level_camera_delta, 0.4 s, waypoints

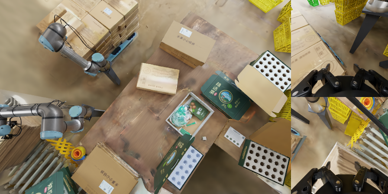R -1147 1076 -115, -12 99 -3, -9 -5 -99, 87. L -936 1425 808, 48 87 13, 19 4 -98, 87. Camera 1547, 0 99 16, 100 0 0

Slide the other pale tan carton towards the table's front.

R500500500500500500499 L596459324497439469501
